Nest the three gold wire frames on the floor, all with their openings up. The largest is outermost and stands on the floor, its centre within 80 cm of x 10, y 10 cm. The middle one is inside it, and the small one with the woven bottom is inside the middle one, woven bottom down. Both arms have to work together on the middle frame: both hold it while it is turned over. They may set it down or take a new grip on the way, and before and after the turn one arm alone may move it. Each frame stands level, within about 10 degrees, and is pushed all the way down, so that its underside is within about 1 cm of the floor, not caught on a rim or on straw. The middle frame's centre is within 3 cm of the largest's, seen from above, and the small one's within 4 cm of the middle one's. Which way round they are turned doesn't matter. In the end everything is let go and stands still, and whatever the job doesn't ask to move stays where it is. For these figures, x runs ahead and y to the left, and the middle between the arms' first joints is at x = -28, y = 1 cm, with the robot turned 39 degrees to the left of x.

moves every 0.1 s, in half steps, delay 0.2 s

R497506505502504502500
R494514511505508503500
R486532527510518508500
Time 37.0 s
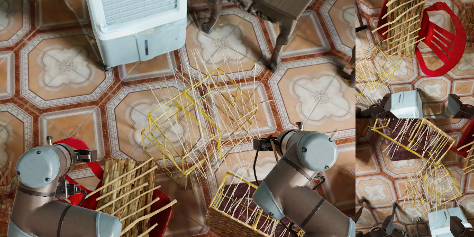C561 R571763379498587549400499497088 L436764371497588547400499495088

R477548541515526514500
R466572561520542521494
R457592579527552526494
R446616597532566531489
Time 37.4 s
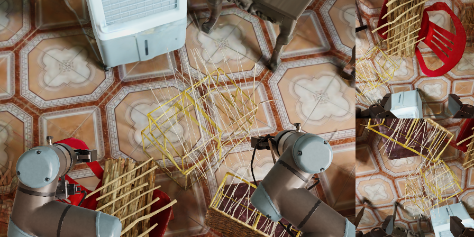C561 R570767382499585552400495506088 L436764371497588547400499495088

R440634610537576536489
R434646619542582539487
R428652622544586543491
R424656623546588543488
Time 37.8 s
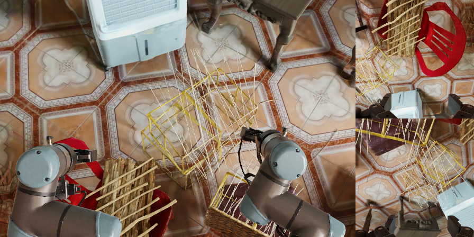C561 R564781395505578563407480531080 L436764371497588547400499495088

R424658623549590544491
R422658624549590544489
R424658621549590544492
R424660621549590544489
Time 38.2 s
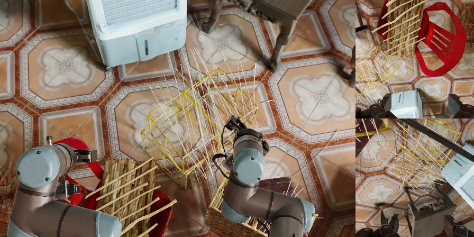C561 R556800411518567572429458557071 L436764371497588547400499495088

R426662619546590543492
R428664619546588543491
R429668616546586541493
R431672614545584539494
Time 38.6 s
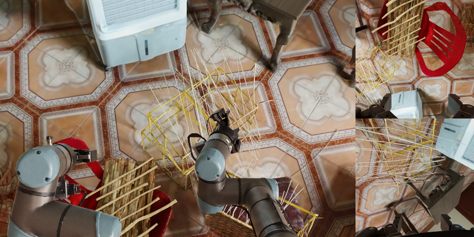C561 R548819426535557574463436567062 L436764371497588547400499495088

R433674612543582537500
R434678607543580537500
R435680605541578535500
R440674598539574534500
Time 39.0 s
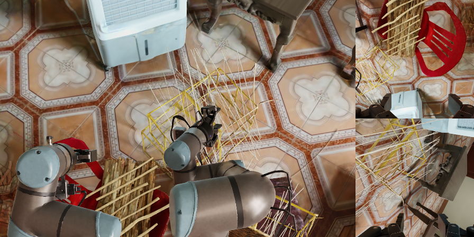C561 R540839440552551569499421561057 L436764371497588547400499495088

R445666593536568530500
R453646579531560527500
R459626568526550522500
R469596552519538517500
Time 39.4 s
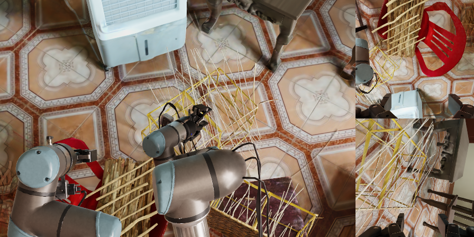C561 R533859452564550559527414544056 L436764371497588547400499495088

R476572539515528514500
R484546525510518508500
R490528514505512505500
R495516507502506502500
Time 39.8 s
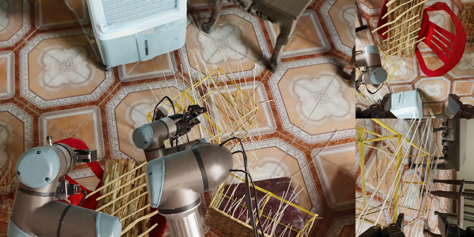C561 R530870458569550552539413532056 L436764371497588547400499495088

R496510503
R498506500
R498504500
hold
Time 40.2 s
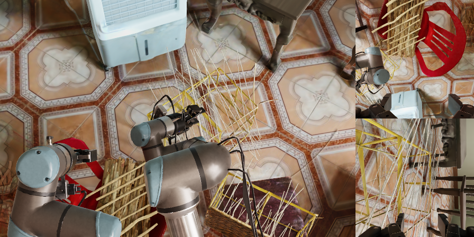C561 R529872459570550551540413530056 L436764371497588547400499495088

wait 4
R507508503
R511518506
R523542514
R534566522
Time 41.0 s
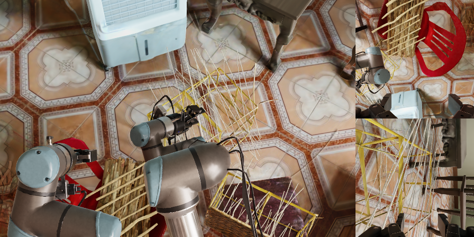C561 R529873459570550551540413530056 L436764371497588547400499495088

R546586530
R557600537
R560596538
R560586538
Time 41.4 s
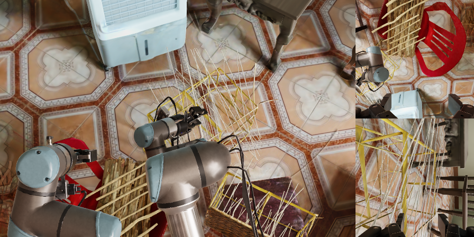C561 R533881462570550551540413530056 L436764371497588547400499495088

R550564532
R539546528
R527528517500502500460
R516516511500502500460
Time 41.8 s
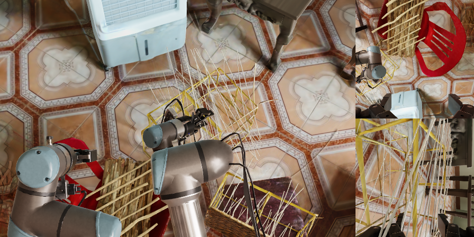C561 R540891466570550551540413530056 L436764371497588547400499495088

R509508506500502502460
R505504503
R502502502500500502460
R502500500500500500468
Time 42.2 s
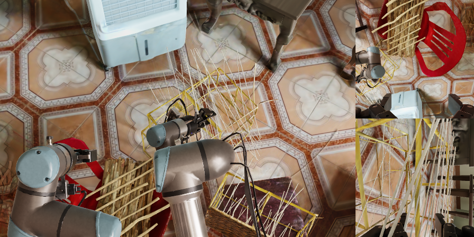C561 R542892468570550550540413530032 L436764371497588547400499495088

R502500500500500500483
R500498500500500500484
R500500500500500500488
R500500500500500500492
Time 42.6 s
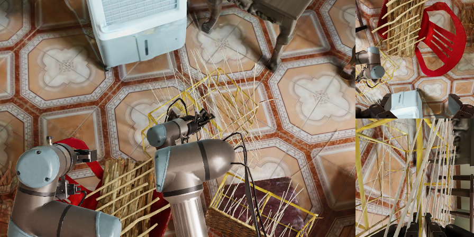C561 R542893468570550550541414529009 L436764371497588547400499495088

R500500500500500500492
R500492500500500500492 L498494511504500499500
R500486500 L496486521506500501500
R500466500 L489468551516500501487
R500448502 L481452576524500500487
R498414502500496500492 L466424616539500501476
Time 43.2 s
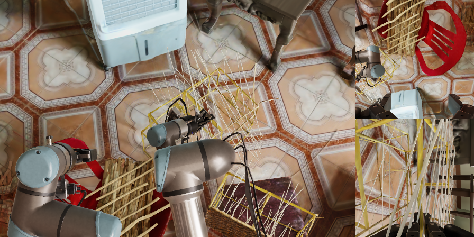C561 R542892467570550550541414530009 L436763373497587549400499495088

R499388504 L455404646549500503476
R499354504500490500492 L439380673562500507478
R501330504500488500492 L427362692571498510482
R501306506500484500492 L411346697578498517489
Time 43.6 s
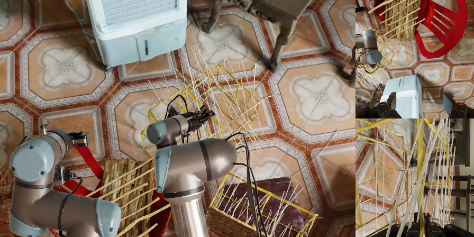C561 R542882468570550551540414530009 L432754387497578563400499495067

R501290506500480500492 L401336694583498520492
R501280506500478500492 L396332683590498529500
R501274506500476500492 L394328671593498534500
R505270505502472500492 L405332653599498541500
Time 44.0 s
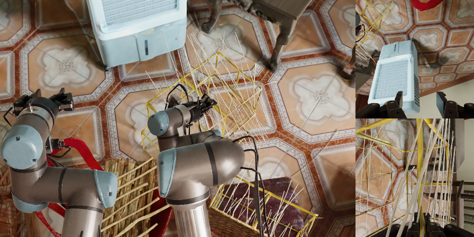C561 R542859469566551556538414533009 L422735411492553584400495494056

R509270503502468500492 L416336635602498547500
R514270500502464500492 L444352609604498550500
R520270496500460500492 L471366588607498554500
R525270492500454500492 L515394560609498554500
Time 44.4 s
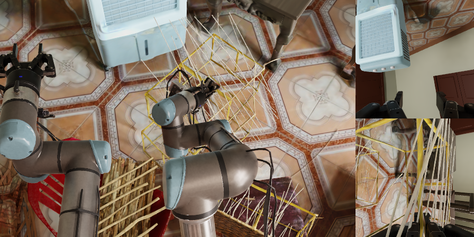C561 R543831469559551563534414537009 L411715431486512598402481489056

R528272489500450500492 L549418538611500555500
R532272486502446500492 L594456506613500551500
R536272483502444500492 L631488483612502549500
R535272482502444500492 L663528455611502541500
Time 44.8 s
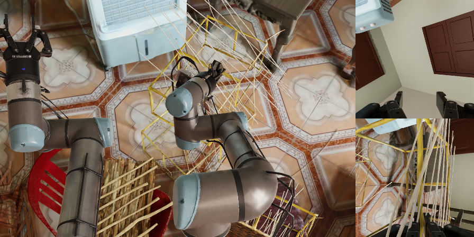C561 R546804469545551573526414544009 L413701438489464593408467476056

R537272481502442500492 L685560434610502535500
R537272479502442500492 L698592412604502526500
R537270481502442500492 L703618397601504519500
R537270479502442500492 L699642383593504510500
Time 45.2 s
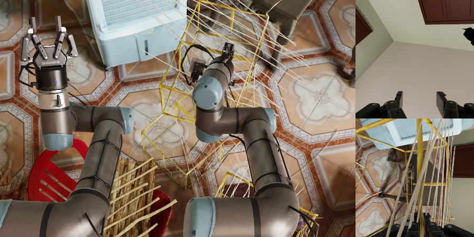C561 R550778467526551582516414549009 L433704434500425567414466462056

R537270479502442500492 L691658373588504505500
R530272476502444500492 L674666371581504498500
R526276473502444500492 L658668372574504495500
R505290460502446500492 L632654385563504491500
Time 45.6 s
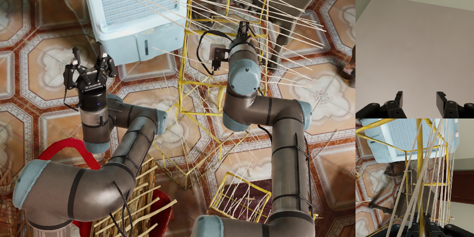C561 R555751466506551586504414551009 L457720420505406533414479453056

R487306450502448500492 L612638397553504491500
R453332431502454500492 L583610420539504491500
R426352418502456500492 L562584440529502493500
R393380399502462500492 L540554460517502495500
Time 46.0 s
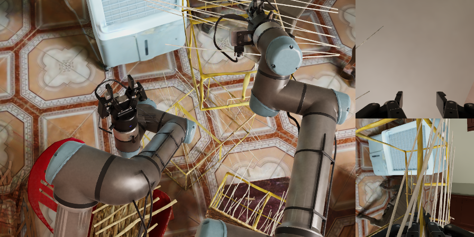C561 R556727461487551585492414550009 L472738406502400508413494451056

R366400386502464500492 L524534477512500498500
R348414377502468500492 L512518488
R335424371500468500492 L507510495
R335432373500470500492 L504506497
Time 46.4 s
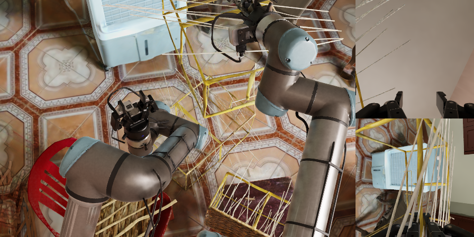C561 R543713449473550582484414548009 L477744402500400500413500451056

R340440376500472500492 L502504500
R358448389500476500492
R377454402500480500492
R405462425500484500492
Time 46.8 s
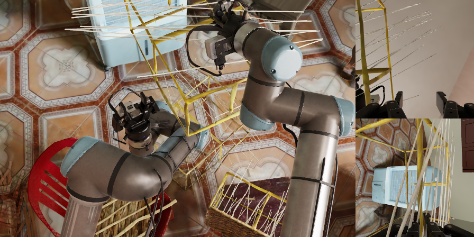C561 R523705435464550578479414546009 L477745401500400499413500451056

R429470444500488500492
R455480463500492500492
R473486476
R485492486
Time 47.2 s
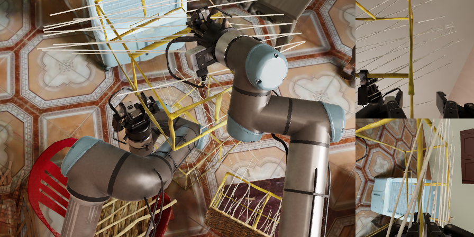C561 R512701426458551576476414544009 L477745401500400499413500451056

R492494491
R495494495
R497496496
R497496496
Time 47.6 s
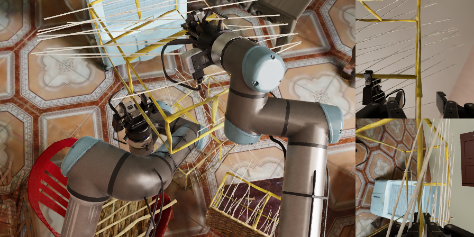C561 R511701425458551575475414544009 L477745401500400499413500451056

R498496498
hold
hold
hold
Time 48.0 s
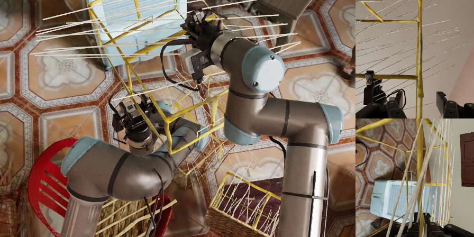C561 R510700424458551575475414544009 L477745401500400500413500451056

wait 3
L500492498
L502484498
L502464498498500498500
L501448496
L501438496497498496500
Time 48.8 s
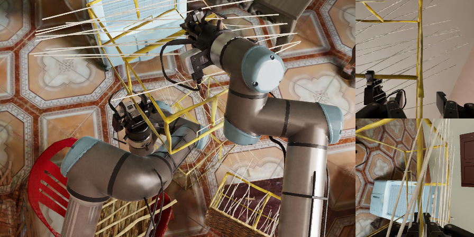C561 R510700424458550575475414544009 L477744401500400500413500451056

L503432495
L502442498
L502452498
L502468498500500500460
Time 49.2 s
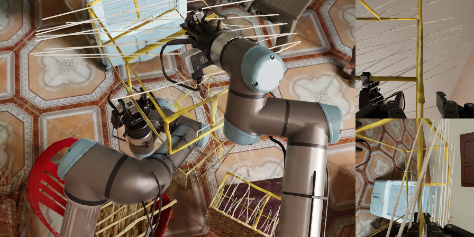C561 R510700425458551575475414544009 L477736401499400501413501450056

L502480498502500500460
L502490500502500500460
L502494500
L502498500500500500460
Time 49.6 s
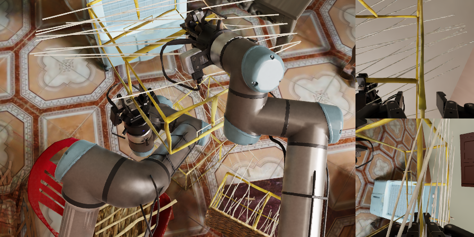C561 R510700425458551575475414544009 L477733401499400501413501450044

L502498500500500500471
L502500500500500500485
L502500500500500500485
L502500500500500500493
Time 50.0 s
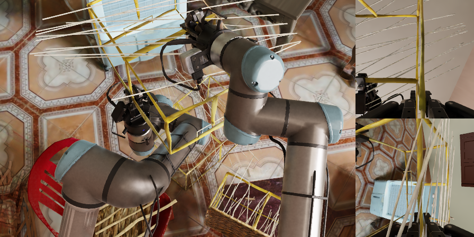C561 R510700425458550575475414544009 L477733401499400501413501450007

L502500500500500500494
L502500500500500500494
R495502497 L497498496498500500494
R491502497496500503492 L492496491496500501494
R482504493491500504492 L480490481491500504494
R472508491483500507492 L469486473483500505494
R459512487473498509492 L454478459475498508494
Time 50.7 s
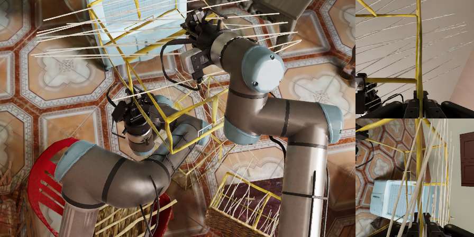C561 R510700424458551575476414544009 L477732400499400501413500450007

R446516483467498510492 L440472450467498510494
R433522479458496514492 L426464438458496514494
R422528475450496515492 L416456430448496515494
R414536473440496517492 L407452425440496517494
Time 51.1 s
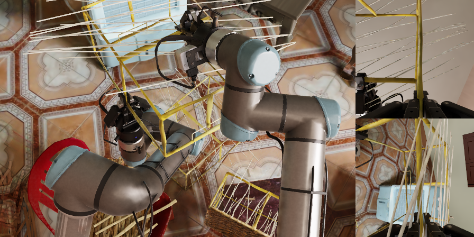C561 R505701423455557569478418553009 L471729395502401512414492450007

R407544470434494520492 L403448422434496520494
R405550468431494521492 L403450426431496521494
R405556466429494521492 L406452429429496521494
R407560466429494521492 L412456439428496519494
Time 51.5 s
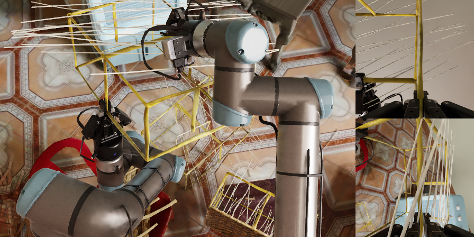C561 R496706420450568553483432572009 L460722386509407536416474453007

R409564466426494519492 L417458446428496519494
R413568467426494519492 L423462455426494519493
R415572468426494519492 L428466462426494519493
R421576467426494519492 L434472473426494517493
